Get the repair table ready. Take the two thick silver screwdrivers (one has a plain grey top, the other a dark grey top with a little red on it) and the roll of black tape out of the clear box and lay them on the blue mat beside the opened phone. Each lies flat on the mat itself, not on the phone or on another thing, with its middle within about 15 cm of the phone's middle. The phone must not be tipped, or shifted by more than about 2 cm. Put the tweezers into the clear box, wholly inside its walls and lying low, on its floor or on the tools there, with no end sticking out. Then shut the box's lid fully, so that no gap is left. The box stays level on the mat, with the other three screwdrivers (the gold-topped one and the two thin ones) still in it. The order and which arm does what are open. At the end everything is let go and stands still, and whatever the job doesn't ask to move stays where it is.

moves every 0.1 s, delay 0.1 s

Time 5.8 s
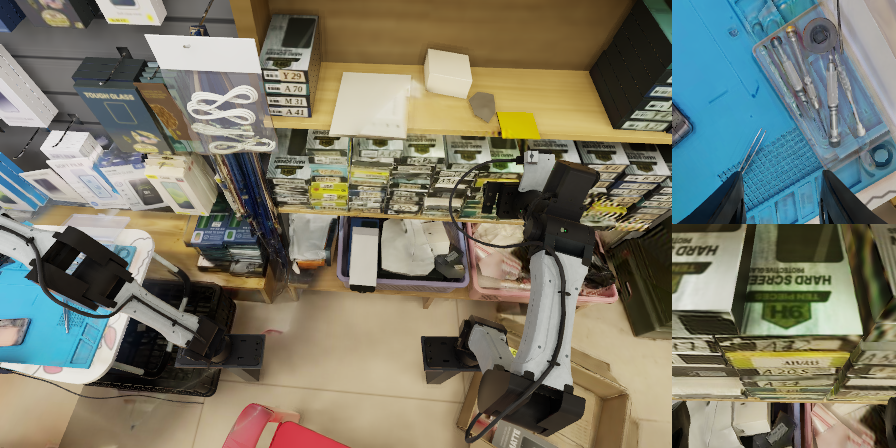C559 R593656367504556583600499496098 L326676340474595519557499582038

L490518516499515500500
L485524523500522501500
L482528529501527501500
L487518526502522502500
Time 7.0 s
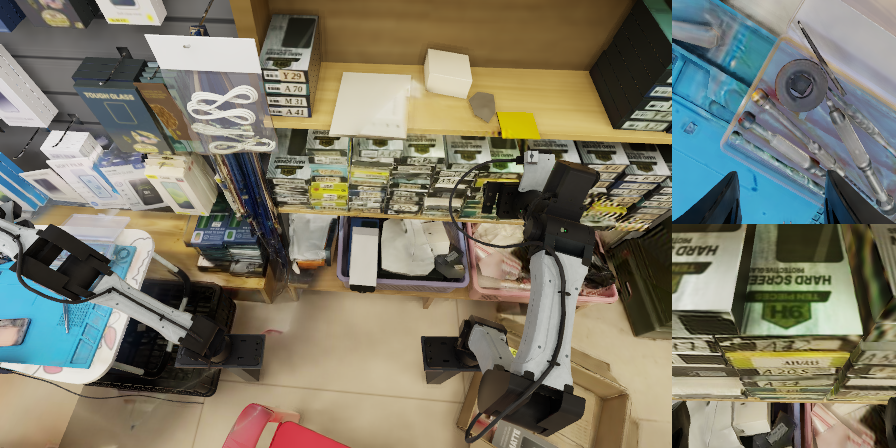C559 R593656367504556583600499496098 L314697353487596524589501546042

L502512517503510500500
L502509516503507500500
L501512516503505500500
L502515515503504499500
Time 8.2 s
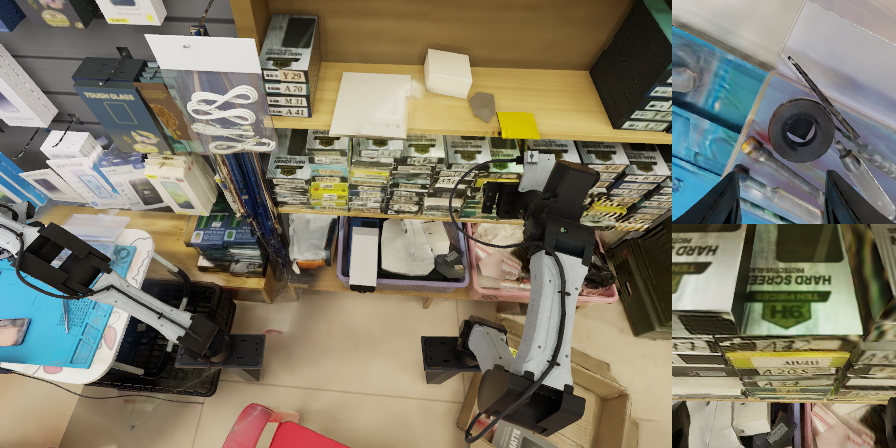C559 R593656367504556583600499496098 L311705359487596526592502539042

L505508508502503498500
L505505508502502498500
L505505508502502498500
L505505508502503498500
L505505508502502498500
L505505508502502498500
L505505507502502498500
L505505508502503498500
L505505508502502498500
L505505508502502498500
L505505507502502498500
L505505508502503498500
L505505508502503498500
L505505508502502498500
L505505507502502498500
L505505507502503498500
L505505508502502498500
L505505508502502498500
L505505508502502498500
L505505508502503498500
L505505508502503498500
L505505507502502498500
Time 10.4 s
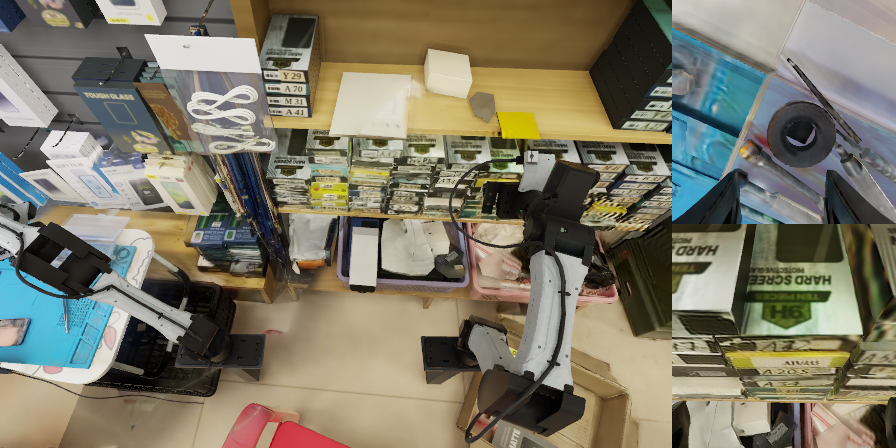C559 R593656367504556583600499496098 L311706359487596526592502538042

L504505506502502498500
L504505505502502498500
L504504505502502498500
L504507507502503498500
L504509509502505498500
L504511510502506498500
L504512511501507498500
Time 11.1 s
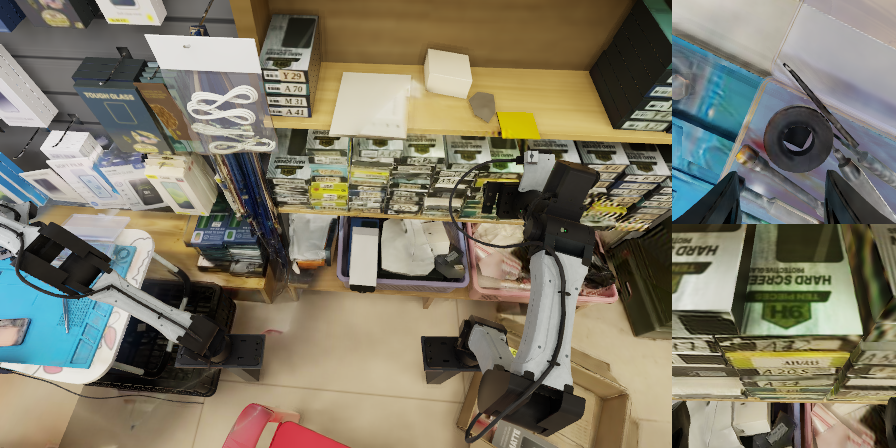C559 R593656367504556583600499496098 L311707360488596527593501538042

L504509511502507499500
L503507511502506500500
L502506511502504500500
L502506510502503500500
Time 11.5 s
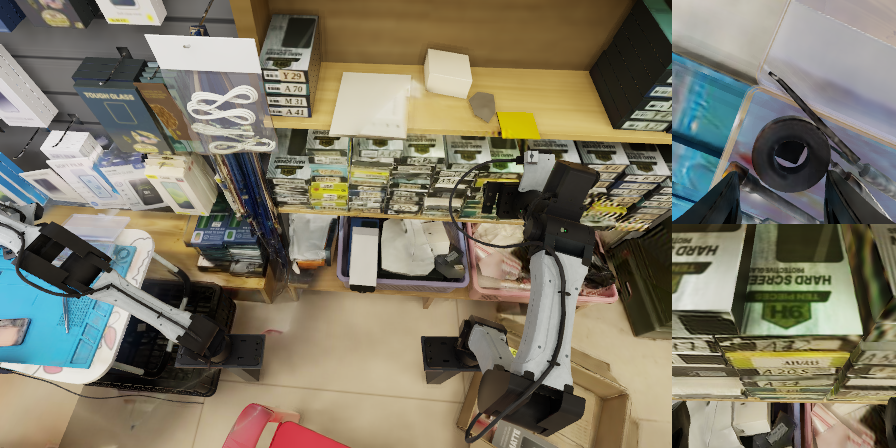C559 R593656367504556583600499496098 L312710361490596527594500535042

L502510509502503499500
L503512507502503499500
L503514506501503498500
L504514505501503498500
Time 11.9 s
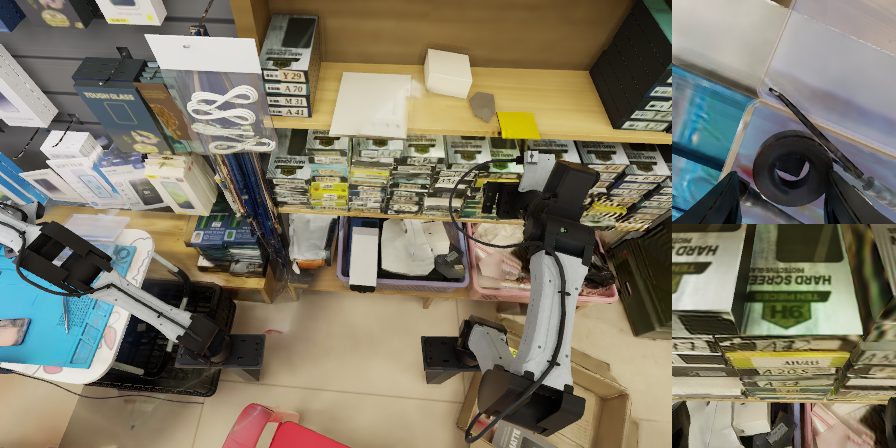C559 R593656367504556583600499496098 L311711362489596528594501534042

L503511505501502499495
L503510504501502499495
L500500500500500500492
L500500500500500500492
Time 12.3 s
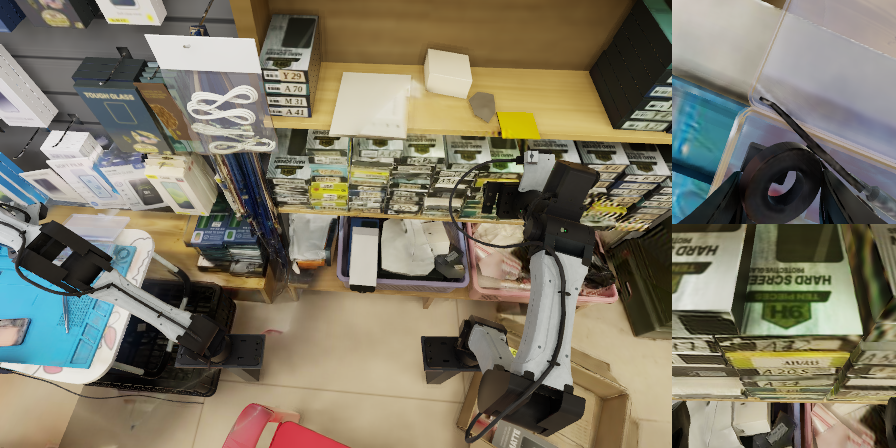C559 R593656367504556583600499496098 L312713363490595529594500533037

L500500500500500500492
L501501500500500500492
L501502500500500500492
L502503500499500499492
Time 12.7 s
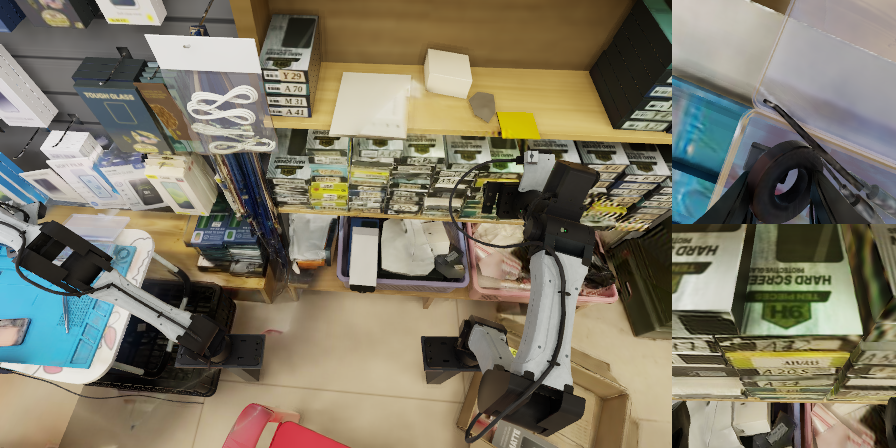C559 R593656367504556583600499496098 L311712363489595529594501533028

L502505500499501499492
L502505500499501499492
L502507499499500499492
L503508498498500498492
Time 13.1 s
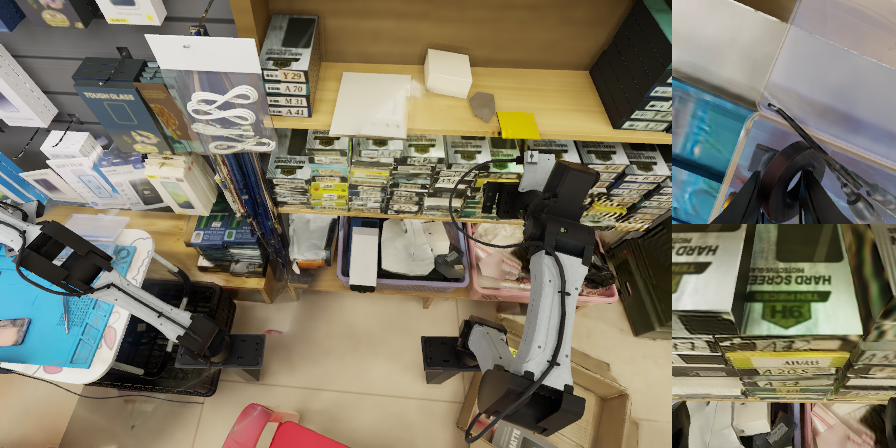C559 R593656367504556583600499496098 L311711364488595530594502533019

L503508498498500498492
L504508498498500498493
L504508498498500498495
L504505497498500498506
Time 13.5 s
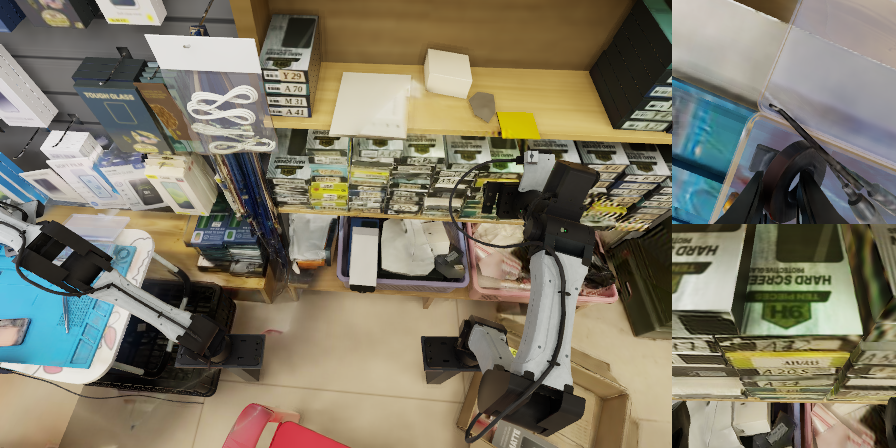C559 R593656367504556583600499496098 L311711364488595530594502533017

L503501496
L504497496
L504492496
L504487495
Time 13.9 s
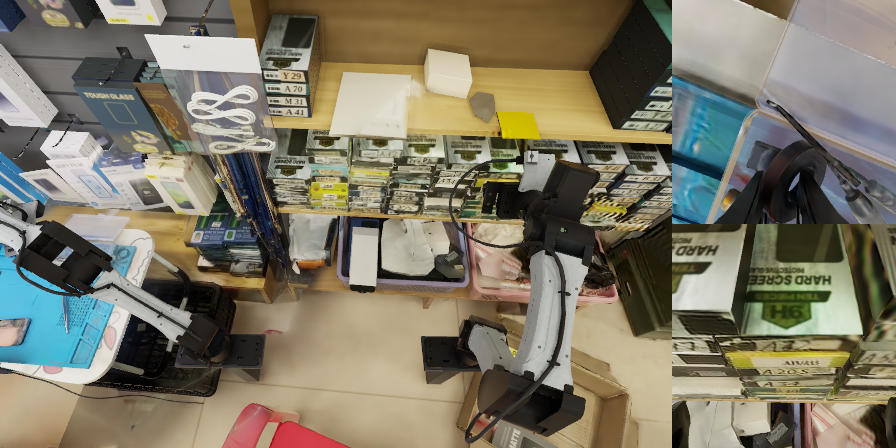C559 R593656367504556583600499496098 L311710363488595529594501534017

L505484494
L508481490
L511477486
L510476486
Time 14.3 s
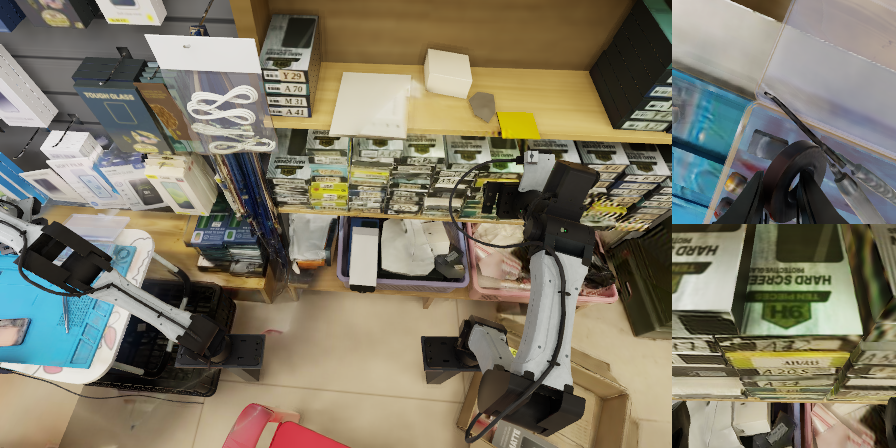C559 R593656367504556583600499496098 L312707363490595529594500534017

L508474488
L505473492501502503500
L503473496502502504500
L502474497502502504500
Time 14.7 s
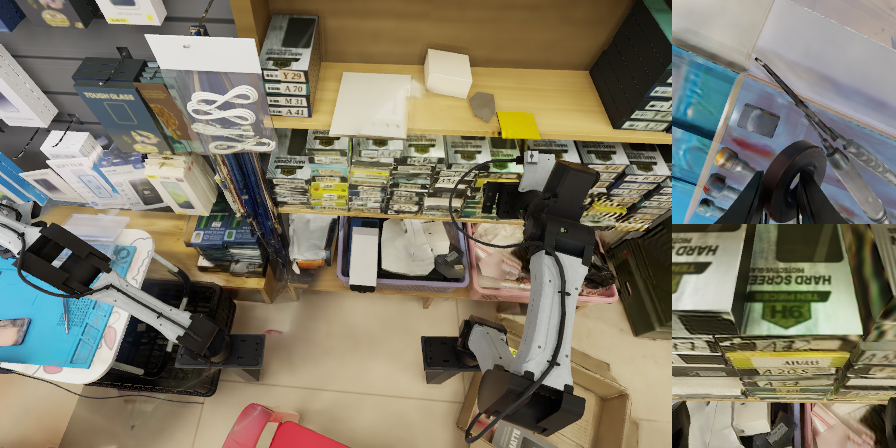C559 R593656367504556583600499496098 L314706360493596527594497534017

L501475498502502504500
L501476498502502504500
L501479498502501504500
L502482498502501503500
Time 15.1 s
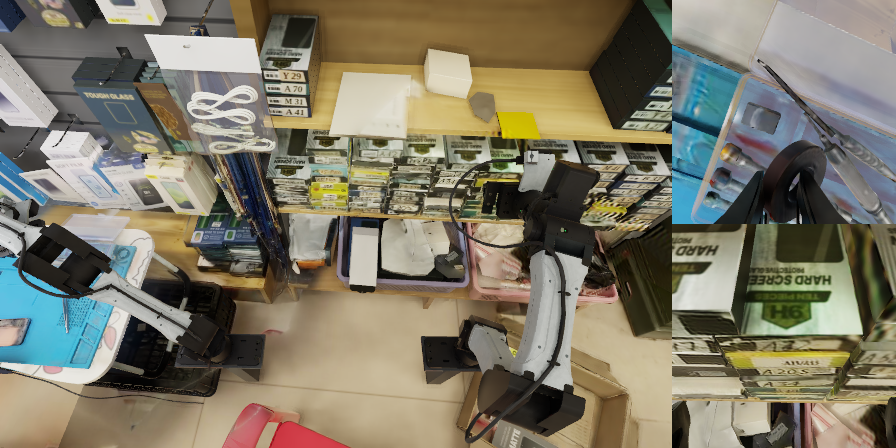C559 R593656367504556583600499496098 L314705360492596527594498534017

L502482497501501503500
L502482497501501503500
L502482498502501503500
L502482497502501503500
L502482497502501503500
L502482498502501503500
L502482498501501503500
L502482498502502503500
L502482498502502503500
L502482498502502503500
L502482498502501503500
L502482498502501503500
L503483499501501503500
L503486499
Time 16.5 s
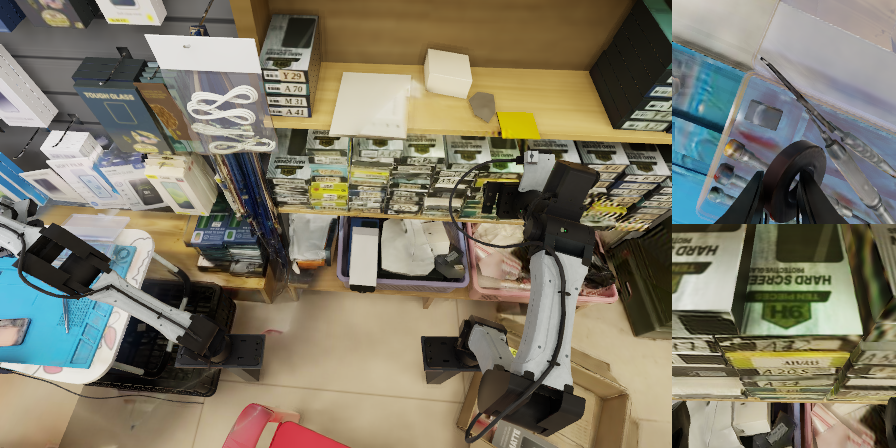C559 R593656367504556583600499496098 L314703359491596527594499534017

L503488499
L503489499
L503489499
L503489499
L504489494501499501500
L505489488502498500500
L505491475503493498500
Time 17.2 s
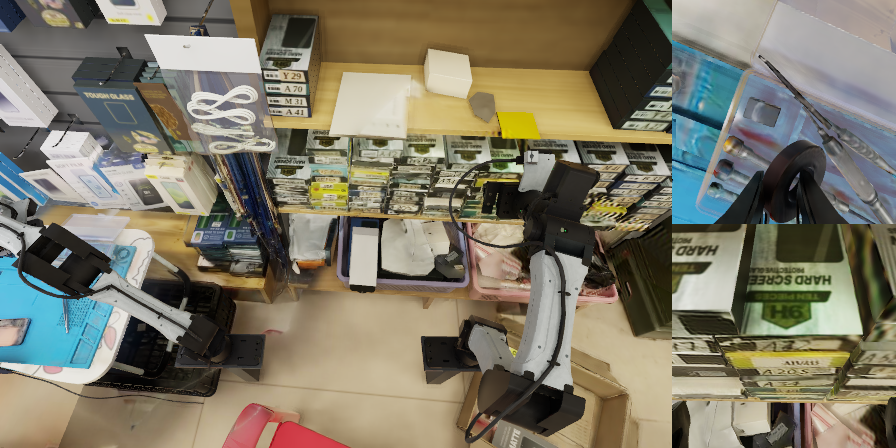C559 R593656367504556583600499496098 L315703359492596527594498534017

L504493464504489496500
L503494470504490497500
L503495470505488496500
L504495471506487496500
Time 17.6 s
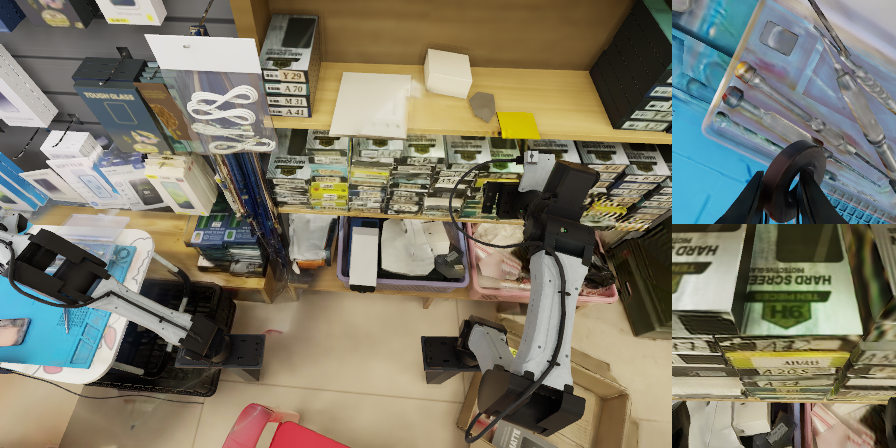C559 R593656367504556583600499496098 L316702346493596527590494544017

L507496467506486494500
L504495477505489496500
L504495475505489496500
L508496473505488495500
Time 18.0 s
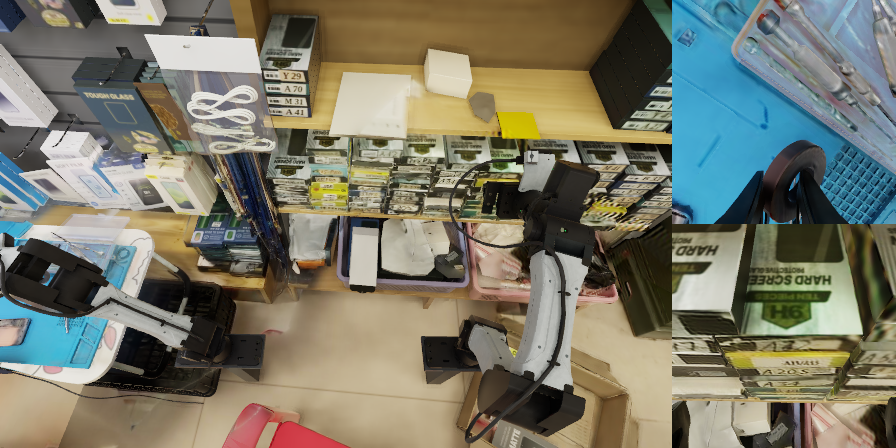C559 R593656367504556583600499496098 L317702335495596528583489555017

L511497466506486493500
L507495474505489495500
L506495473505488495500
L509497473505488494500
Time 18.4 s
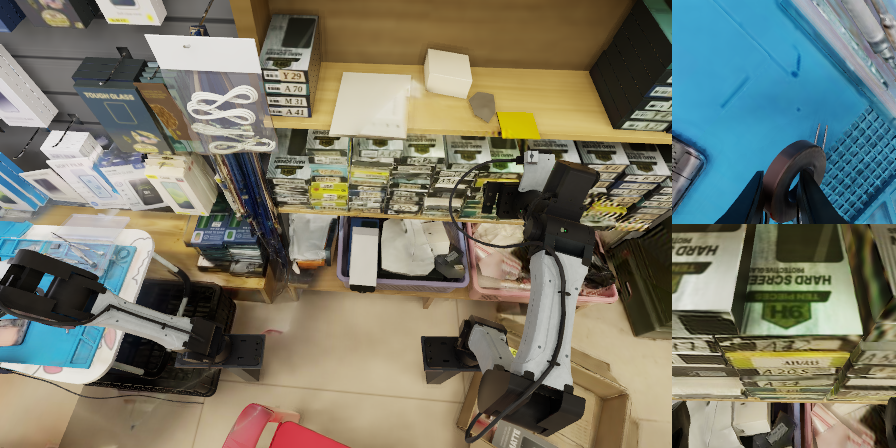C559 R593656367504556583600499496098 L318702324495595530574483565017

L514498467506486492500
L511497475505489493500
L510499475505488493500
L510501477505487492500
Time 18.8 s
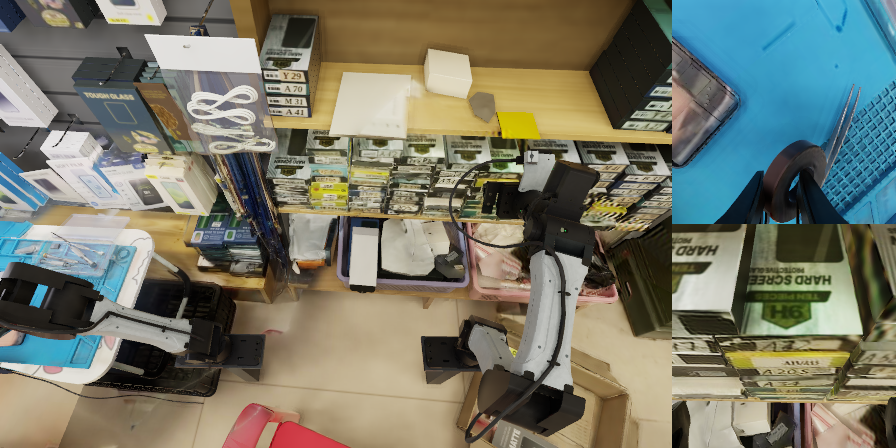C559 R593656367504556583600499496098 L320703312496595532564478574017

L510501485505490493500
L507510489504493494500
L505518496504497495500
L503522499504499496500
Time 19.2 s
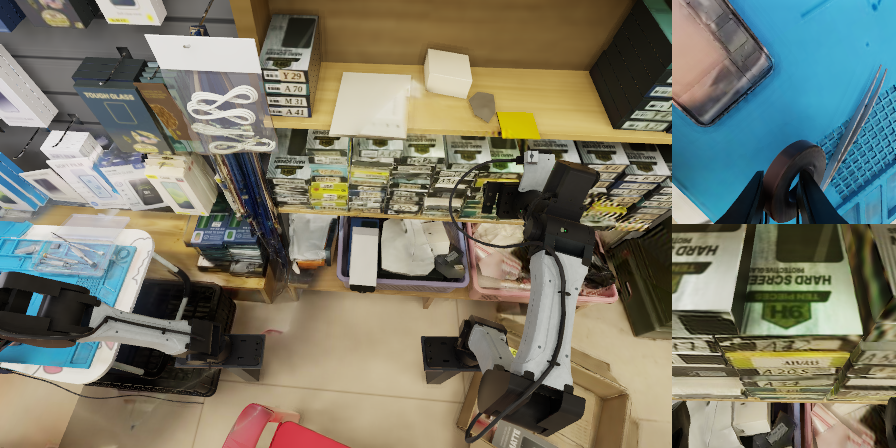C559 R593656367504556583600499496098 L321704306497594533556474579017

L499522502503499498500
L497522502503499498500
L497521503503500498500
L497518503503500498500
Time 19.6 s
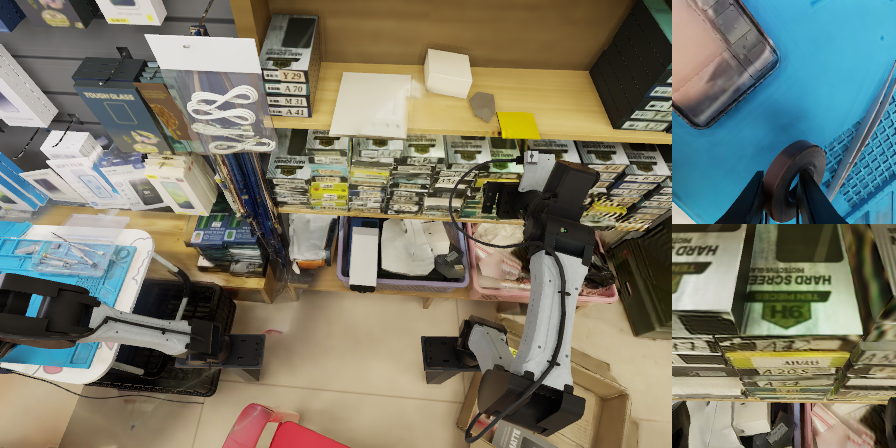C559 R593656367504556583600499496098 L321708305497594534555473579017

L499519504503500497500
L500520505503500497500
L500521505503500496500
L501520506503500496500
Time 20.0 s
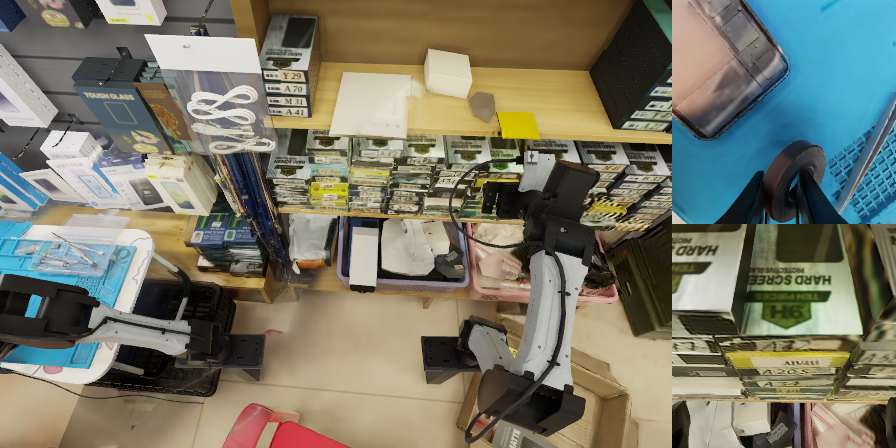C559 R593656367504556583600499496098 L320710305496594534556474579017

L501518506503500496500
L502516507503500497500
L502515507503500497500
L502514506503500496532
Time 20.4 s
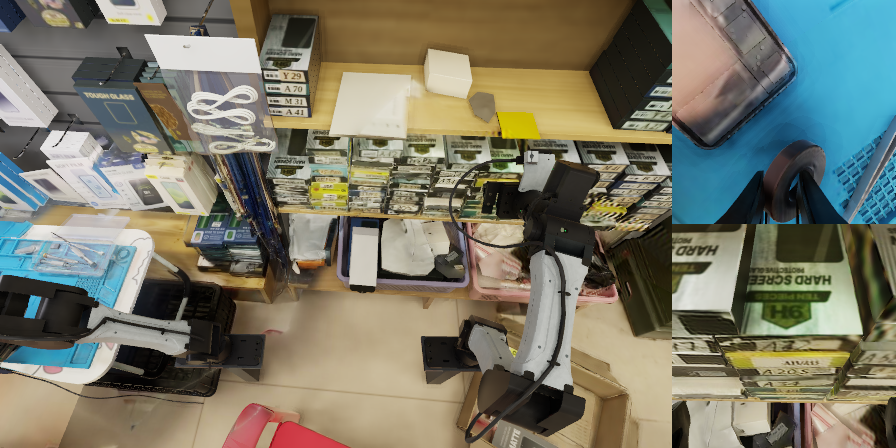C559 R593656367504556583600499496098 L320712305496594534556474579017

L502511506503499496532
L502511506503499496517
L502510506503499497500
L502511505502500497500
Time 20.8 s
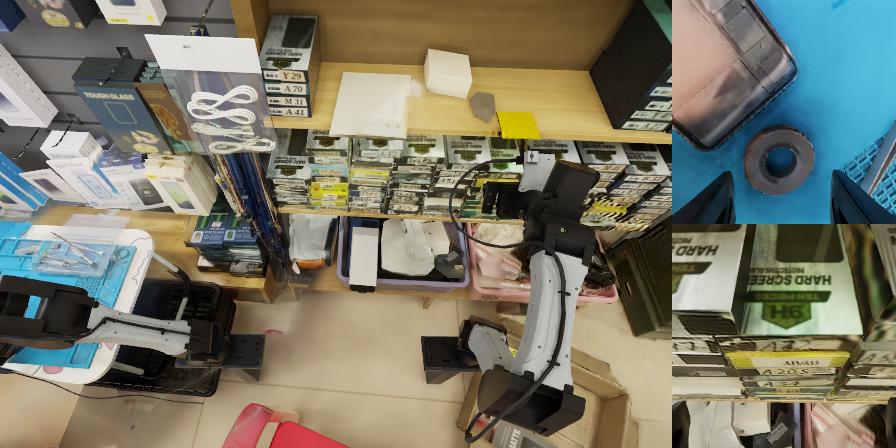C559 R593656367504556583600499496098 L320713305496594534556474579048

L502511505502500496500
L503510505502500496500
L503510505502500496500
L503510505502500496500
L503510505502500496500
L503510505503500496500
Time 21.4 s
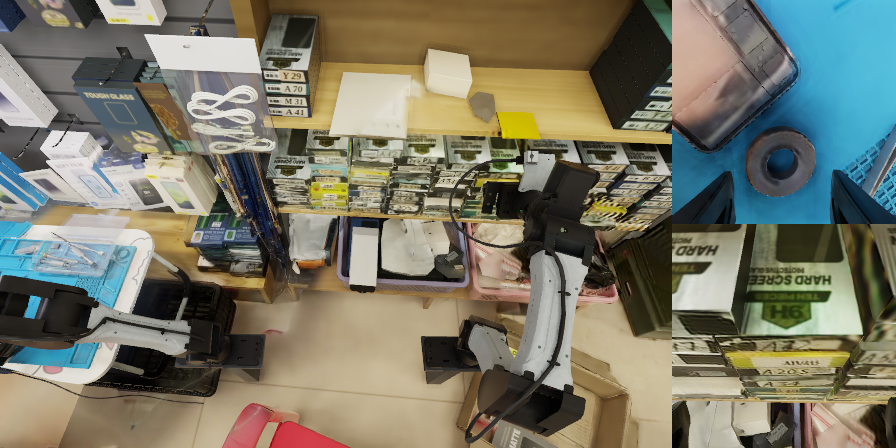C559 R593656367504556583600499496098 L320713305496594534556474579048

L503509505502500497500
L502506504502500497500
L502503504
L502503504
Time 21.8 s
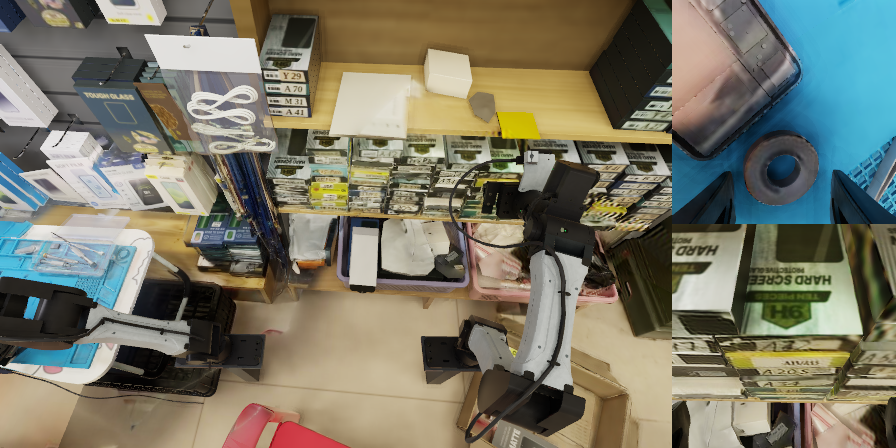C559 R593656367504556583600499496098 L320715306498594535555472579048

L502502504
L502502504
L502502504
L502502503
L502502503
L502502503
L502502503
L502502503
L502502503
L501500502
L500500502
hold
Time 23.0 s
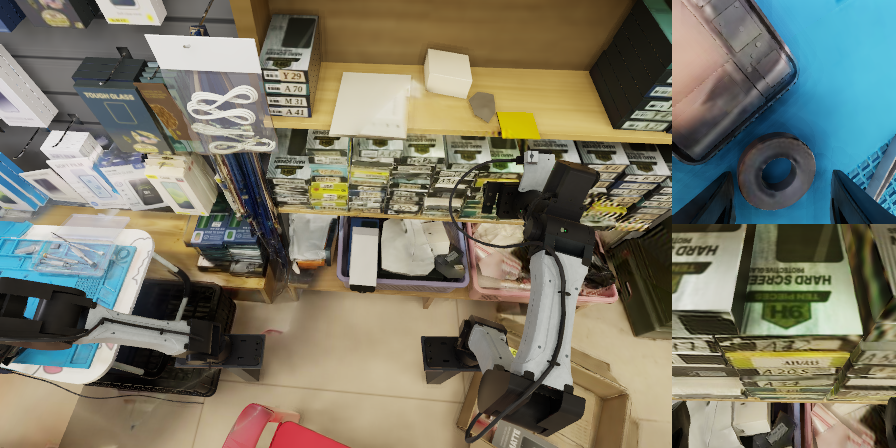C559 R593656367504556583600499496098 L320715306499593536555470578048

hold
L500497501499500501500
L500493501497500502500
L499483500493500505500
L499473498489500509500
L499460497483499513500
L499450496479499517500
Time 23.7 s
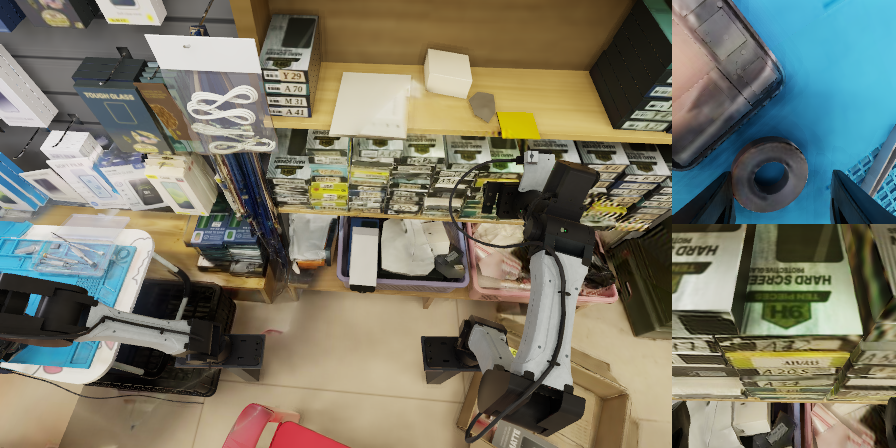C559 R593656367504556583600499496098 L321714308498595532556474579048

L501455508481498516495
L504467518485498512495
L505481518489497508500
L506491521492496505493
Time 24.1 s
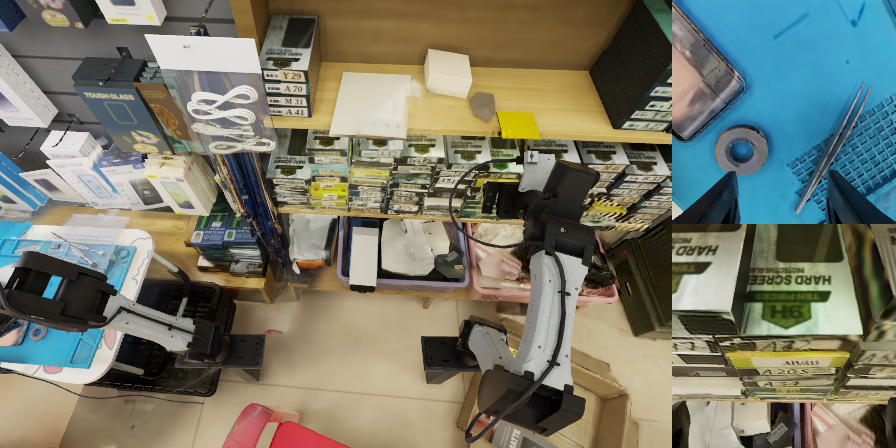C559 R593656367504556583600499496098 L322702315488597519560492580044

L506493524494495505495
L507491529496495506500
L506488533497496507492
L506487535498496507495
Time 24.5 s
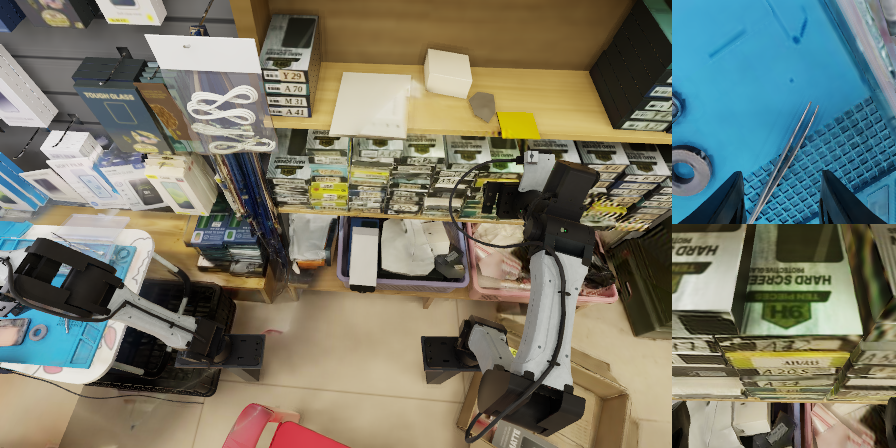C559 R593656367504556583600499496098 L326703326490598515560494580036

L505488534498495507495
L505489533498495507492
L505490534498495507495
L504490530498495507500
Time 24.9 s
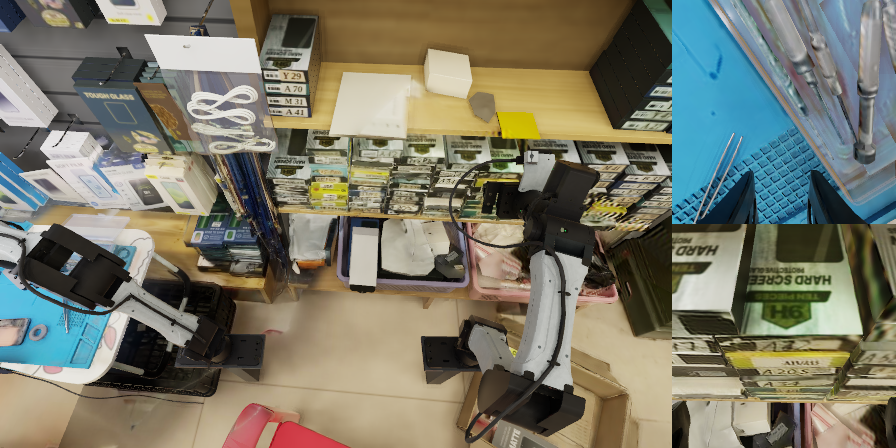C559 R593656367504556583600499496098 L330703341490598515560495580026

L501493526498495507494
L497496521498494507495
L493497517499495507500
L490498509499495506500
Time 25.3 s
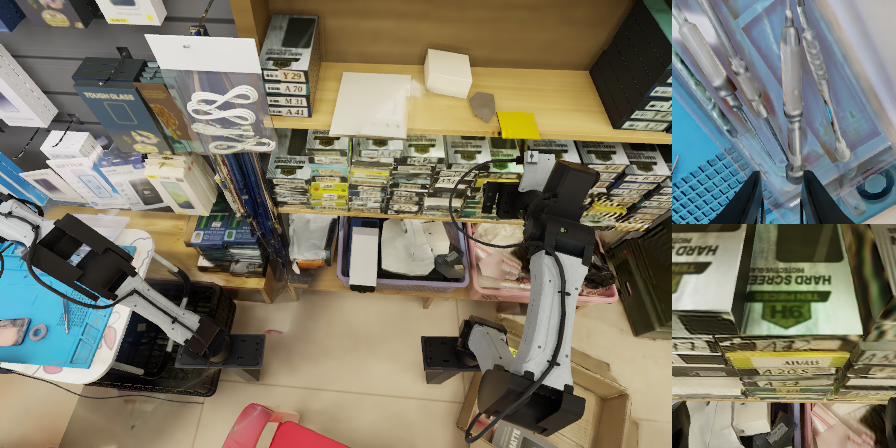C559 R593656367504556583600499496098 L335703351489598514560495580021

L488502505498496506500
L487504502498497506500
L487505503498497506500
L488505503499498506500
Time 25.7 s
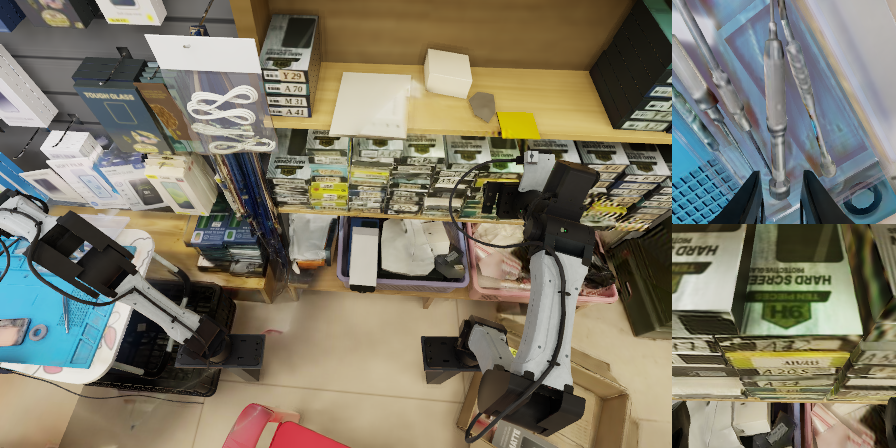C559 R593656367504556583600499496098 L334705354488598514558495581021

L489506502498498506500
L489507500498498506500
L491510499498498505500
L491511497497498504500
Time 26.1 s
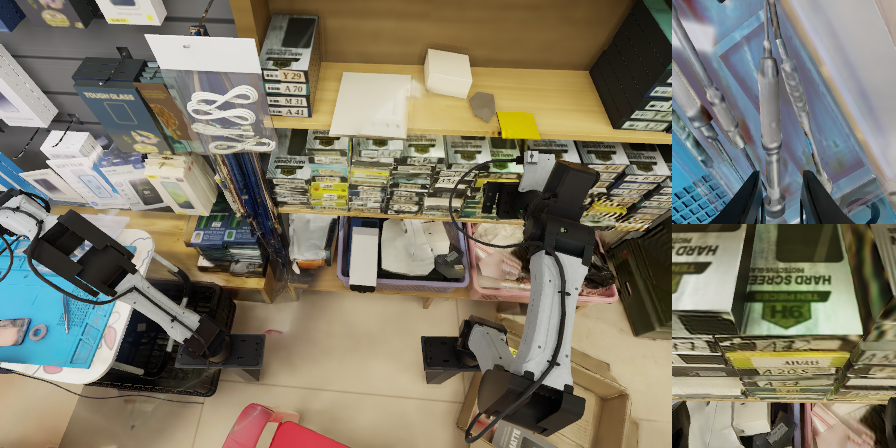C559 R593656367504556583600499496098 L333706356487598515558496582021

L491508496497499504500
L492504497498499504500
L492502496498499504500
L493501496498499504500
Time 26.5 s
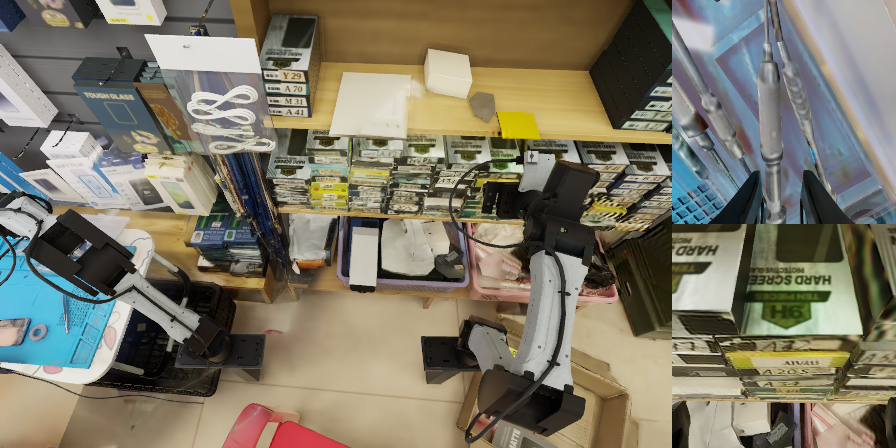C559 R593656367504556583600499496098 L333708356487598514557496582021

L493501496498499504500
L493501496498499504500
L493501496498499504500
L493501496498499504500
L494501496498499504500
L496500496498499503500
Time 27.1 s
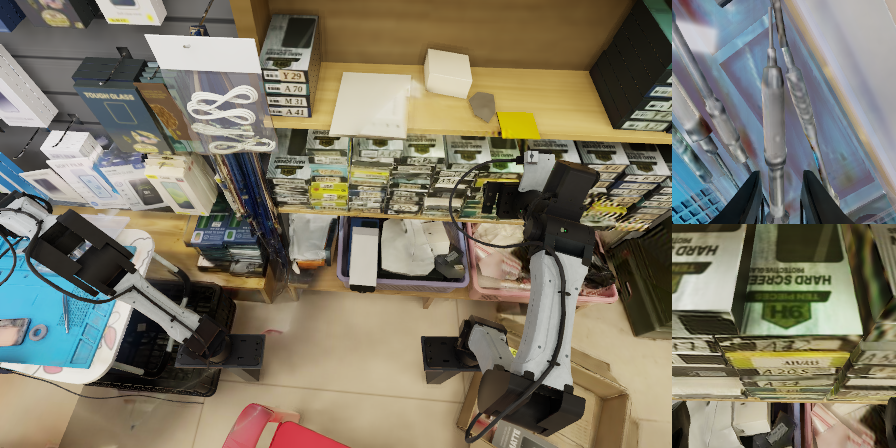C559 R593656367504556583600499496098 L332708356485598514557497582021

L497499497
L498498498
L499498499
L499498499
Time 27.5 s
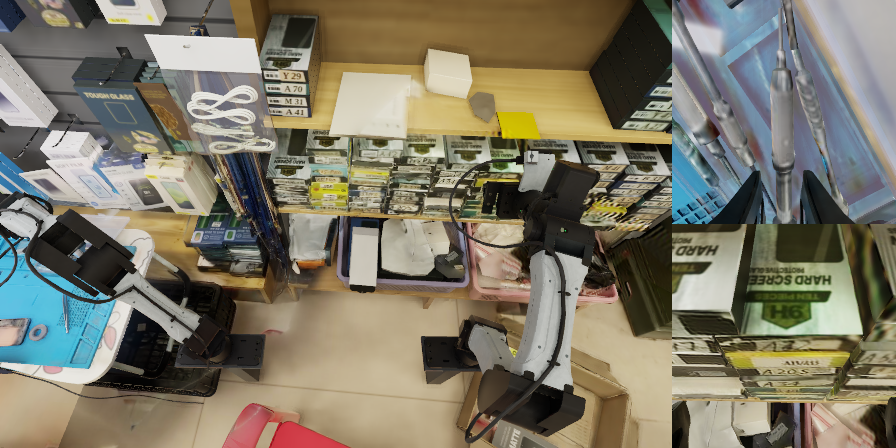C559 R593656367504556583600499496098 L331709355484598513557499582021

L499498499
L499498499
L499497499
L499497499
L499498499
L499498499
L500498499
L500498499
L500498499
L500497499
L499497499
L500499501
L499501503
L499504505
L499507506500501500500
L500508505
L499510503
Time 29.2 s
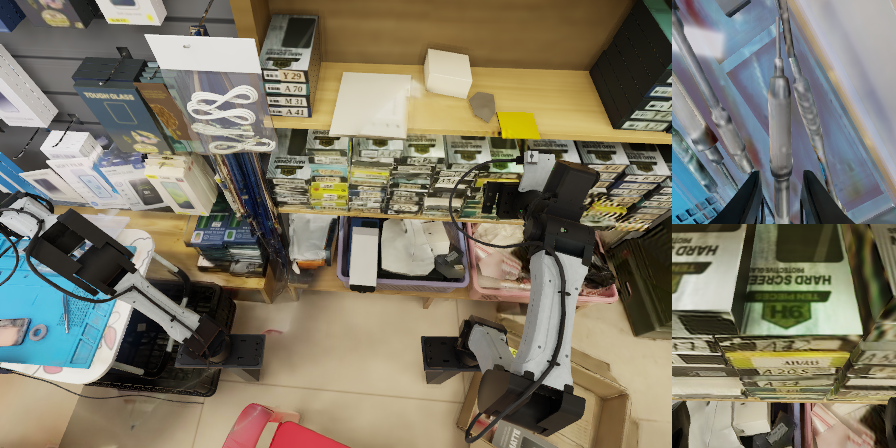C559 R593656367504556583600499496098 L331709356483598513557499582021

L499511502
L499510502
L499511502
L499511502
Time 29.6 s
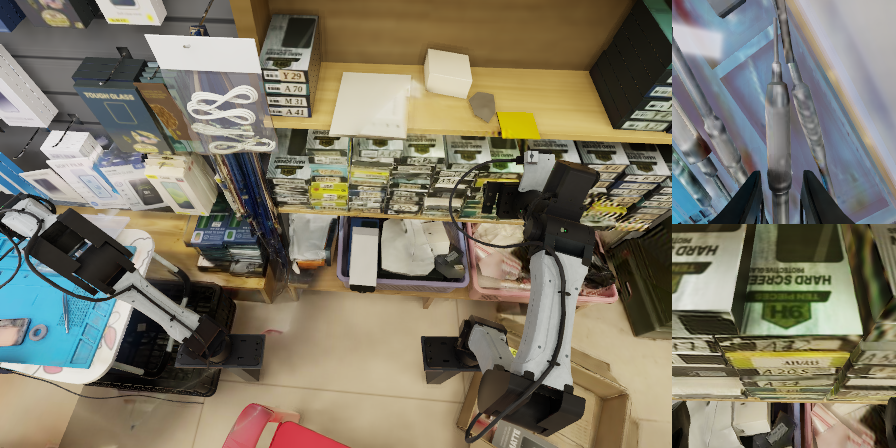C559 R593656367504556583600499496098 L331711357483598513557499582021

L499510502
L500511502
L500512502
L500511502
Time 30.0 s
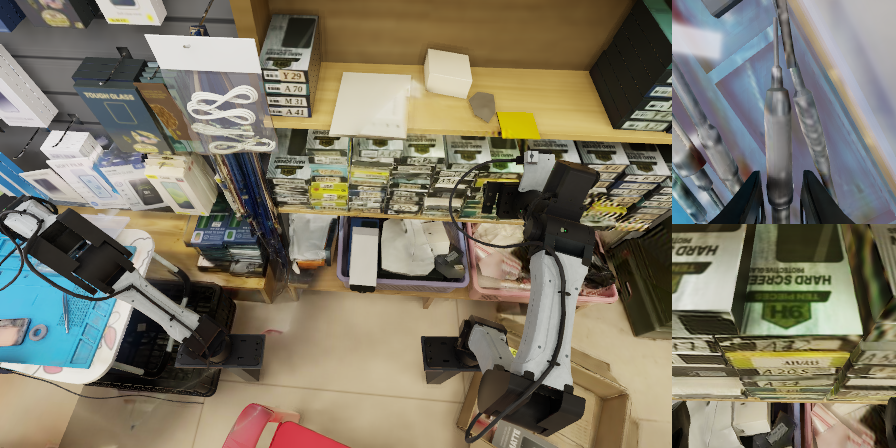C559 R593656367504556583600499496098 L330714357483598513557499582021

L500511502
L500513502
L501514501
L500500500500500500500
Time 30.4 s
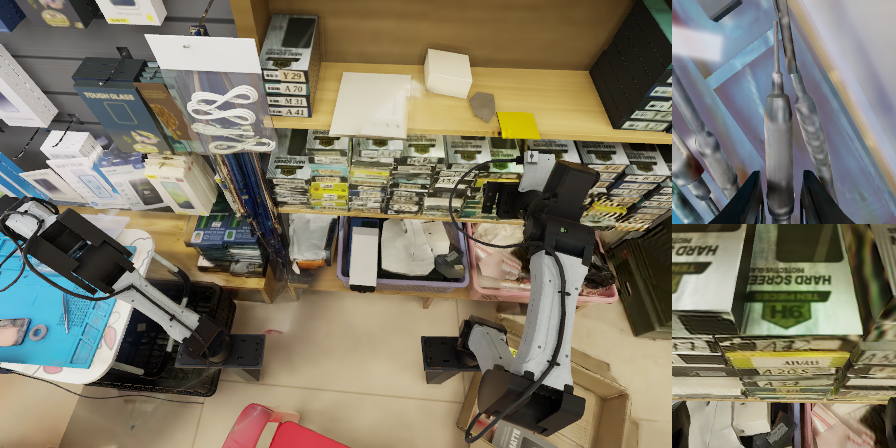C559 R593656367504556583600499496098 L330714357482597513557500582021

L500500500
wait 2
L500500500500500500495
L500501500500500500495
L501501500500500500491
